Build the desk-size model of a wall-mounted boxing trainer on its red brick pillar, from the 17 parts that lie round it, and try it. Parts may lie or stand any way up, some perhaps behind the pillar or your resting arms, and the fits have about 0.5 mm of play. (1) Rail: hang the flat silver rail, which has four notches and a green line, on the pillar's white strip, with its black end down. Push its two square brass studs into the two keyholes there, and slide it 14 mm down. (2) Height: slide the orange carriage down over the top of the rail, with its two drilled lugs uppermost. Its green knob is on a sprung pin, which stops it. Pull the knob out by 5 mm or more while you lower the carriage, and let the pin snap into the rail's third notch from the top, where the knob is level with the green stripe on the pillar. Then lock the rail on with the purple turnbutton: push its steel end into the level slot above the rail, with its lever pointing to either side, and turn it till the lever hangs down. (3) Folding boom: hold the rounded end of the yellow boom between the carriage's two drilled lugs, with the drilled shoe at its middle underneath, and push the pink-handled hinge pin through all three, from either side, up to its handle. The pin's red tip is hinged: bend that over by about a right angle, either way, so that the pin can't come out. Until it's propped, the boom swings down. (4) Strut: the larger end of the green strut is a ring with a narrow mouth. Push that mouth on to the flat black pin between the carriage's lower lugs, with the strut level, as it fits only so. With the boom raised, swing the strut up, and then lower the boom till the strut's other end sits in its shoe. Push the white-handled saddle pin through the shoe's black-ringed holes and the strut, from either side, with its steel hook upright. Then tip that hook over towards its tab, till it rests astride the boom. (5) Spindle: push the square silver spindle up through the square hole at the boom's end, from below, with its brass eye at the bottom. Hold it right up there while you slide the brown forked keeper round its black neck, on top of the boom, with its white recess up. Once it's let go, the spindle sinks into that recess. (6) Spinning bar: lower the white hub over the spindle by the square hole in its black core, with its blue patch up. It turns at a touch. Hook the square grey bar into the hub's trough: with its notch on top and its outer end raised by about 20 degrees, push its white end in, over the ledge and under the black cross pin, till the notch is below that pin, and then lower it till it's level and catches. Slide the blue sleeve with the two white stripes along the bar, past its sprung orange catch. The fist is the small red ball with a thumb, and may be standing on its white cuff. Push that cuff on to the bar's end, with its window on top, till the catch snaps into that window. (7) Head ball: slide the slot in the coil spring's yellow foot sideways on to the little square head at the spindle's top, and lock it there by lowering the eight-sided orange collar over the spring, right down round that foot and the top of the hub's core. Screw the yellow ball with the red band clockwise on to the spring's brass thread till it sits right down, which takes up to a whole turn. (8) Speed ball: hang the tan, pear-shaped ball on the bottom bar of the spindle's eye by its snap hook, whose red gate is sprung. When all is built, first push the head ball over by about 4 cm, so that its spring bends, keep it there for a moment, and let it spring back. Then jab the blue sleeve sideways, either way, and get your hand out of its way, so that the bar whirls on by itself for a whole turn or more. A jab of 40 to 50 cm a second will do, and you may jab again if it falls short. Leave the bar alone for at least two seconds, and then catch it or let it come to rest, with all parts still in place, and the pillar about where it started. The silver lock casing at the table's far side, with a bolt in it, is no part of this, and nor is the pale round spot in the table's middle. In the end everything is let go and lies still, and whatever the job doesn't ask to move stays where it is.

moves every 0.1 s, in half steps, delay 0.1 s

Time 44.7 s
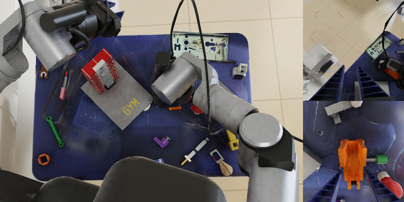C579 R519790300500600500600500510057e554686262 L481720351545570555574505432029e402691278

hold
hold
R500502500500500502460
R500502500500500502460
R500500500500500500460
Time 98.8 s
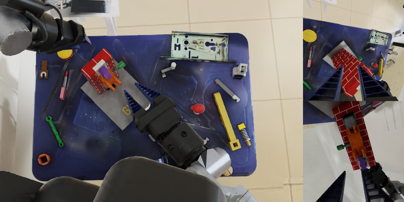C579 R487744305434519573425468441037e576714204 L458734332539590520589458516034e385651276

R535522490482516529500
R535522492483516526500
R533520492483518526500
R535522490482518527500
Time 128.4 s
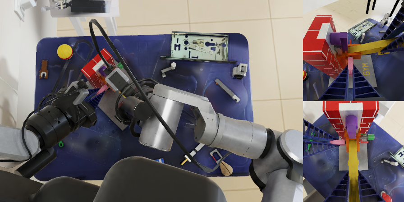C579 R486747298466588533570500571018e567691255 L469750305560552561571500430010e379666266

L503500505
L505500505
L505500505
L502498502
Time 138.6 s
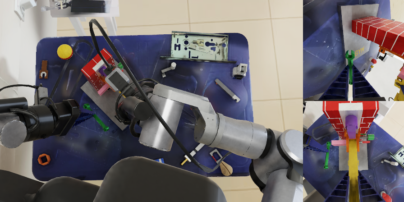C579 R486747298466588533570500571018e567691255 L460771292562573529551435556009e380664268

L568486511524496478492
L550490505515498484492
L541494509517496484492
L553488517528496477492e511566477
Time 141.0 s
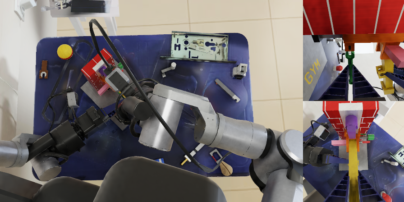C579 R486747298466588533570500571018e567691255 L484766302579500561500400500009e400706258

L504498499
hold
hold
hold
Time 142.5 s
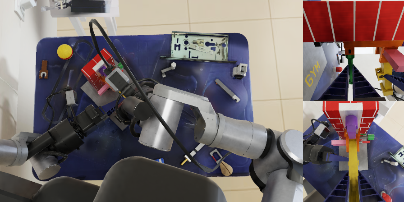C579 R486747298466588533570500571018e567691255 L482765304579499562499400500010e400705259

L494500508
L492500508
L492500508
L490500509
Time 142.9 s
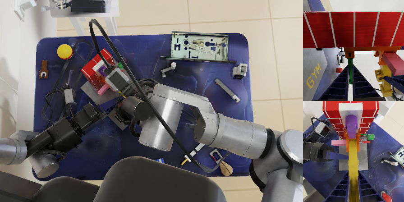C579 R486747298466588533570500571018e567691255 L481765305579499562499400500010e400705259

L492500508
L493500506
L495500503
L495500505
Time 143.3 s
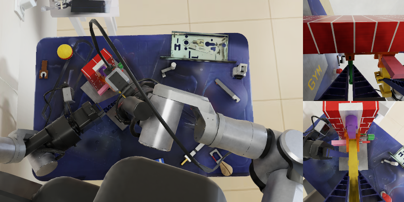C579 R486747298466588533570500571018e567691255 L480765306579499562499400500010e400705259

L495500503
L497500503e494500491
L497500503e496500491
L497500503
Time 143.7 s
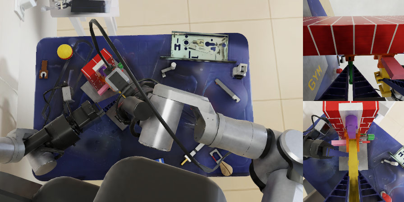C579 R486747298466588533570500571018e567691255 L480765306579499561499400500010e399705259

L497500503
L497500503
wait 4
L498498502495498495492
L500496500490498490492
L500494500484500483491
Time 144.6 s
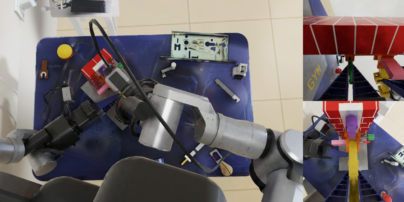C579 R486747298466588533570500571018e567691255 L480765306579499562497400503010e399705258

L500492500478500476491
L498492502478500476491
L498492502476500477491
L498490502476500477491
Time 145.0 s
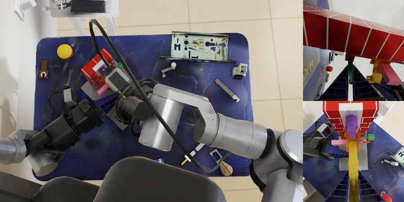C579 R486747298466588533570500571018e567691255 L480763306578496562480404519010e400706258

L498490502478500476491e503508487
L498490502478500474491e503510485
L497492505478500474491
L498494502489500486491
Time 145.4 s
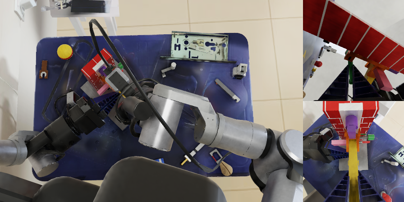C579 R486747298466588533570500571018e567691255 L479761307577493563462415536010e401707257

hold
hold
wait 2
R500502498505500503490
R500506498508500506490
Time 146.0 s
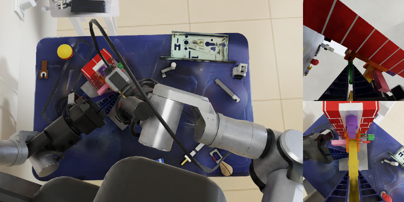C579 R486747298466588534570500571018e567691254 L479761307577492564459417539010e402707257

R502508498508498508490
R502508500508496508490
R502506498506498507490
R500504498503502503490
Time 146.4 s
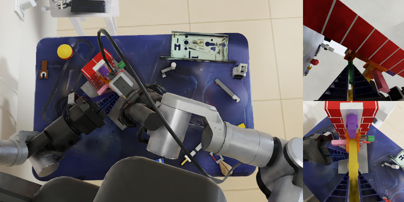C579 R486748298460583538569500572018e571694251 L479761307577492564459417539010e401707257

R497504497503506503490
R497502495503508503490
R500502498502502502490
R502502502502494502490
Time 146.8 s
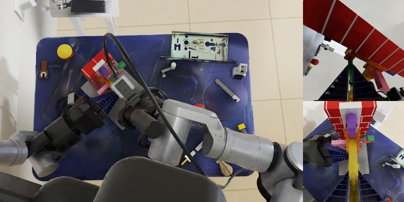C579 R485749298460582542572500569018e572696248 L479761307577492563459417539010e401707257

R502506502505496505490
R502508500506500509490
R502504498503500505490
hold
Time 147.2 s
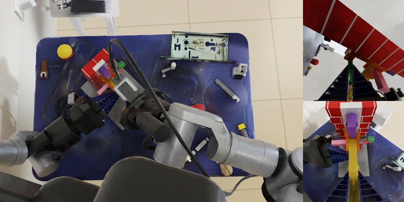C579 R486750298456579543571500571018e574697246 L479761307577492563459417539009e401707257

hold
hold
R500504500505500503490
R500506500508500506490
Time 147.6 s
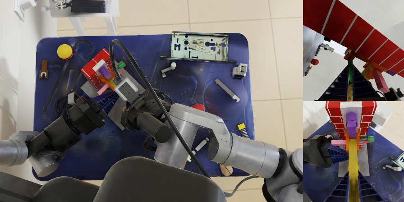C579 R486750298455578544571500571018e575698245 L479761307577492564459417539009e401707257

R500510498509500510490
R500510498509500510490
R500508498506500509490
R500506500505500505490
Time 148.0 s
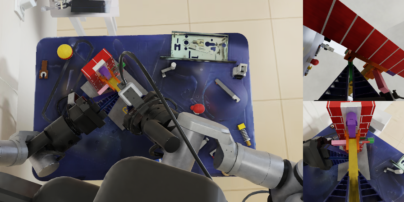C579 R486751298451572549571500571018e578700239 L479761307577492564459417539009e401707257

R500506500505500505490
R500500500500500500490
R500500500500500500490
hold
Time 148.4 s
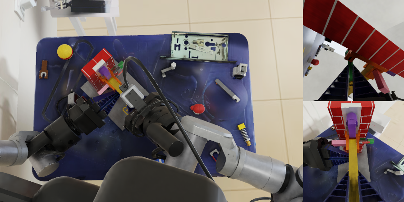C579 R486752298449570551570500571018e579701237 L479761307577492564460417539010e401707257

hold
hold
hold
R500500500500500500540 L500500500500500500514
R500500500500500500540 L500500500500500500508
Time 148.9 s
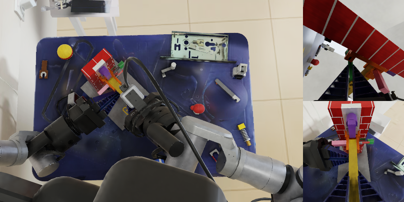C579 R486752298449569551570500571022e579701237 L479761307577492564459417539011e401707257

R500500500500500500540 L500502500500500500505
R500500500500500500540 L502506498
R500502500500500500534 L502506498
R500502500500500500519 L502502498
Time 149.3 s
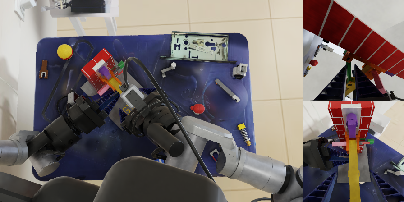C579 R486751298449569551570500571082e579701237 L479761308576491564459417538018e402708257

R500502500500500500506 L501502496
L502502498
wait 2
R503494495 L497502495
R506490492 L492502492
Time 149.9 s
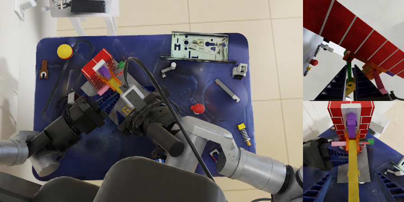C579 R486752298449569551570500571094e580701237 L479761307577491564459417538018e402707256

R516470482 L478504483
R525452474 L468504475
R488464503 L465506471
R454484531500500500500 L468504475e481498470
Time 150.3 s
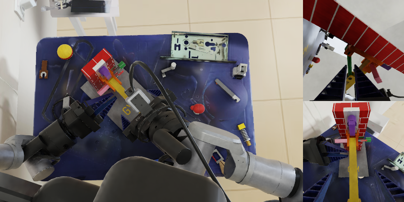C579 R488746295449569551570500571094e582699236 L474761303577491564459417538018e400707254

R450492540 L470504478e483498469
R473496527 L477504491
R478498521498500500500 L491500498
R474496522
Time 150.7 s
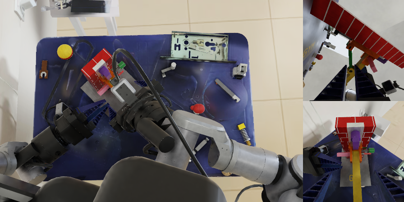C579 R480745301449570550570500571094e574700243 L470762299577492564459417539018e398707250

R475492524
R481496517
R485496514 Le494500483
R486496511 Le494500481
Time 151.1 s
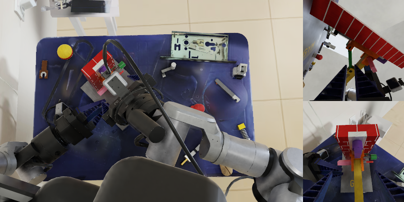C579 R476745304449570550570501571094e570700246 L470762299577492563459417539018e398707250

R488496511 L497500503
R490496509500500498500
R490496509
R488496509
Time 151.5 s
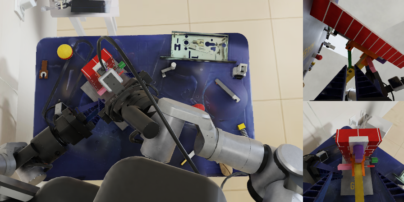C579 R474745306450571550570500571094e567699248 L469762300577492564459417538018e397707248

R492496508
R495496505
R499496504 Le497500488
R498496502 Le497500488
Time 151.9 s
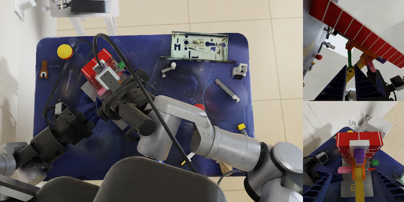C579 R473745307450571550570500571094e565699249 L470762299577492564459417538018e397707248

R498496502
R498496502
R498496500
hold
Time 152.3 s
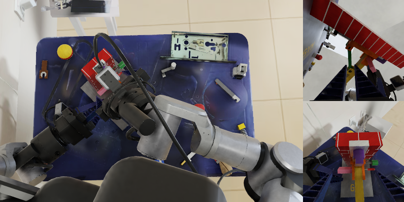C579 R473745307450571550570500571094e565699249 L469762300577492564459417538018e397708247

hold
hold
hold
hold
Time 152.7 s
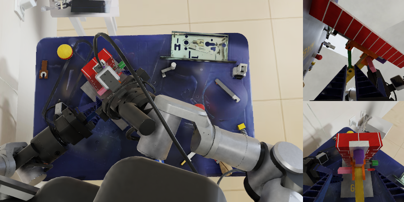C579 R472744307450571550570500571094e565699249 L470762300577492564459417538018e397708247

R497504503498500498500
R494508508495500497500
R494516512494502493500
R494520512494504493500
R495516507495502495500
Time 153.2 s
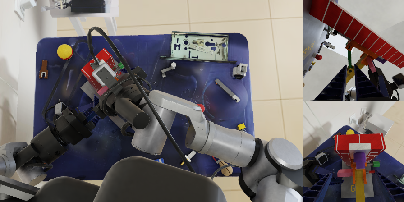C579 R471746309452574548571500571094e562698251 L470762300577492564459417538018e397708247

R500516502e498488511
R502516500e506490507
R504514499
R504514501
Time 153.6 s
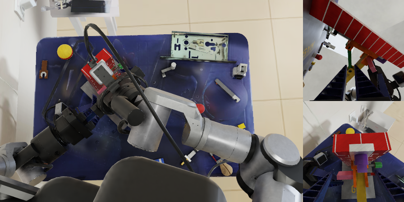C579 R470749309453575546571501570094e561697253 L470762300577492564459417538018e397708247

R504516501
R504514499
R504514499
R504518499e505492505
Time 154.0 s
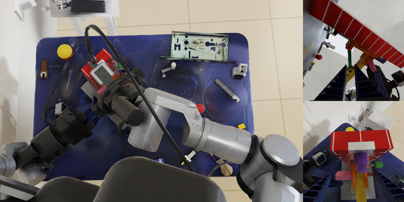C579 R470750309453575547571501570094e561697252 L470762300577492564459417538018e397708247

R505518497e506490507
R507512496
R507510496
R507510496
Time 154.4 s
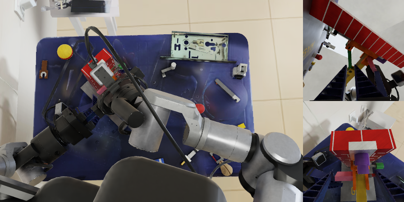C579 R470751309452574547571501571094e561696253 L470762300577492564459417538018e397708247

R507510496
R507510496
R507510496
R507510496
R507510496
R507510496500500498473
R507510496500500498473
R503510493498500498485
R507510496498502498494
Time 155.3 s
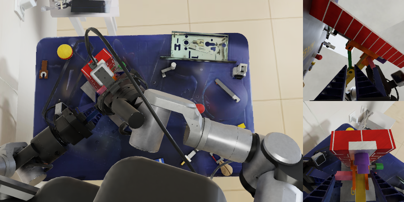C579 R470751309452574547571500571075e562696253 L470762300577492564459417538018e397708247

R505510497498502498494
R505510497498500498494
R507510496498500498504
R505510497
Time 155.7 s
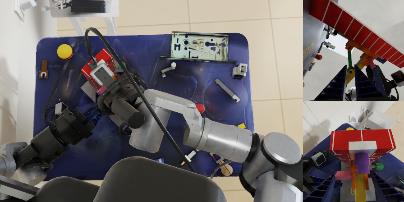C579 R470751309452574547571500571075e562696253 L470762300577492564459417538018e397708247

R505510497
R507510496
R505510497
R505510497
R507510496
R507510496
R505510497498502498519 L510502491503504505514
R505510497498502498519 L519502483509510510514
R514496491497500497511 L528498471514516517508
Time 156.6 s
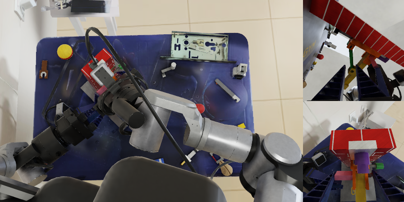C579 R470752309453575547571501570086e562696253 L471762298578492562462415538027e396707247

R515472486 L537496465519518522500
R526452488505502503500 L535490465519518518500
R540446487505504503500 L532486468518516516500
R537452490504504501500 L523488474515512513500
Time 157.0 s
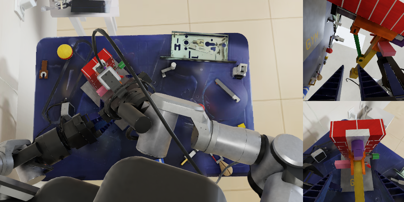C579 R476748305455576546572501569092e567695252 L478761291586497551480406529032e393704249

R540458495505506503500 L521486477512512509500
R551460501505510503500 L521486477515512513500
R560462503505510503500 L523484476517512512500e485486497
R556460502505510503500 L523480476519510510500e485486495
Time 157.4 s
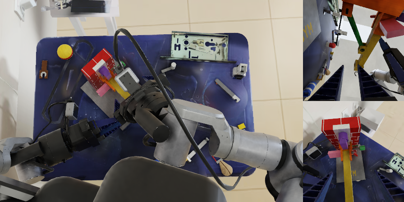C579 R488741303458575550576500565092e576692249 L483759286590500543491402519032e390700250

R560460503504510501500 L518478480519508512500
R558458501507510503500 L520478479517510512500
R558460503507510503500 L520476481519510510500
R558462501505510503500 L518474481521510510500
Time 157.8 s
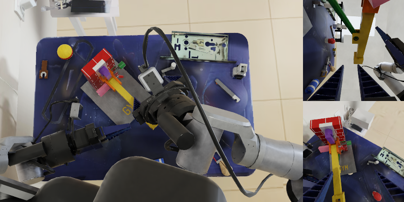C579 R501735303462574555581499559092e586688244 L488755281593503536501400505032e387697250

R560460503505510503500 L516474482519510512500
R558460503507510503500 L517472484519508512500
R558460503507510503500 L519472485521508510500
R558462501507510503500 L517472486519508510500
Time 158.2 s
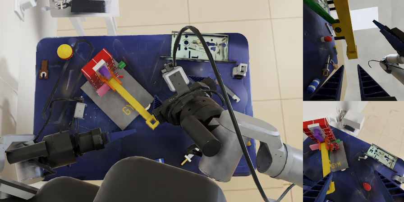C579 R515729302465573559585499552092e595683237 L492750277595506530510401490032e384693250

R561460505507510503500 L516472490519506512500
R560460503507510503500 L517472492521506512500
R561460505506510501500 L517472494519508510500
R531474501504506501500 L519470496522508515500
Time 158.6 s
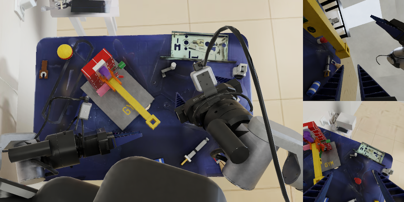C579 R528722302470572563589498545092e603677229 L495745275596511527518405474032e381689250

R505484505 L524466497529508520500
R495490505 L527464502527510520500
R497490507 L528468506525510521500
R497490507 L527472512526510523500
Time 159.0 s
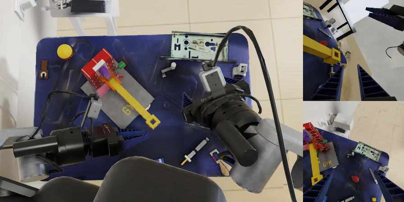C579 R531721301471571564590498543092e605675226 L500739275595521523530416455032e379686249

R497490507 L526476517524510523500
R497492505 L526482525524510523500
R497496503 L527488529522510526500
R498498500 L526494533521512528500
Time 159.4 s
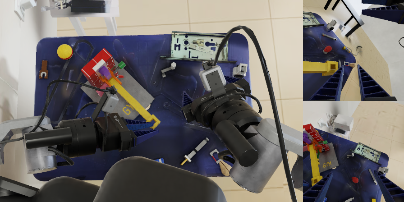C579 R531720302471571565590498543092e605675226 L505737279591536521541432439032e381688251

L525498537521512528500
L524506542519514529500
L522512542517514529500
L517520549515514531500
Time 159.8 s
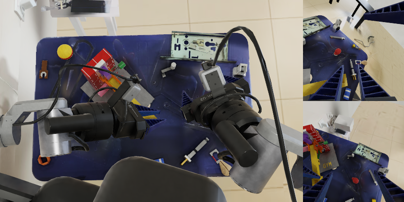C579 R530720302470570565590498543092e605675226 L510738287583553519548451427032e388690263

L518524551513514532500
L515528558513514532500
L513534558510514533500
L510538563508512533500
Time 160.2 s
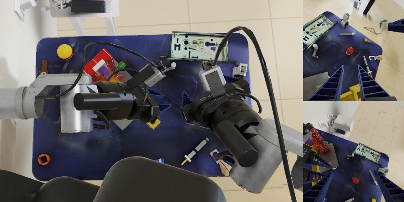C579 R530720302471570565590498543092e605675226 L513744297570570516549470418032e400687279

L508538564509512531500
L505526542506508519500
L503528540503506520500
L503540549502510526500
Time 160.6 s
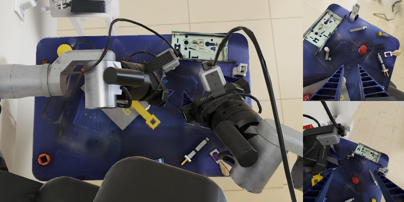C579 R530720302471570565590498543092e605675226 L514752308556581515547483413032e413685289

L504528546503508522500e553502519
L500532545503506522500e556504514
L503536549501508522500
L501534549501506522500
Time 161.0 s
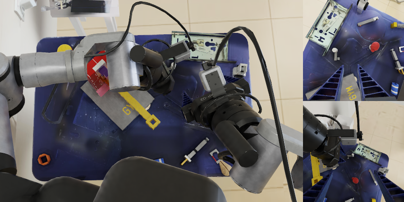C579 R530720302471570565590498543092e605675226 L515759317543590512543492410032e424685293

L498518529501502512500
L499516521500502508500
L499520523501504512500
L499518525501504512500
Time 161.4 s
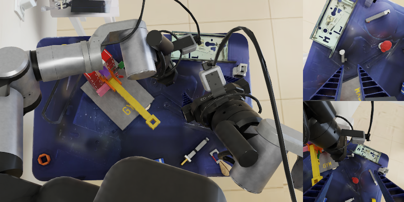C579 R530720302471570565590498543092e605675226 L515764323534593511540496409032e433684295

L499514521500502508500
L498512517499500506500
L499510513499502506500
L498508511501502506500
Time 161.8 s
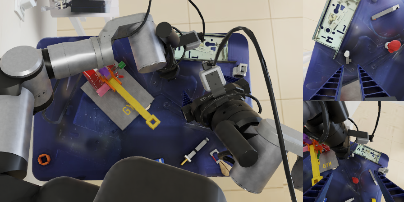C579 R530720302471570565590498543092e605675226 L515767327528595510539498408032e440683295

L498506511501502506500
L500508510
L500506510499500504500
L499506506
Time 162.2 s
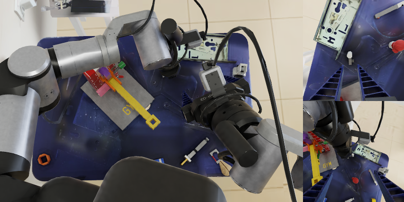C579 R530720302471570565590498543092e605675226 L515768329525596510538500407032e443683295

L499502504
hold
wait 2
L502514502
L507528503
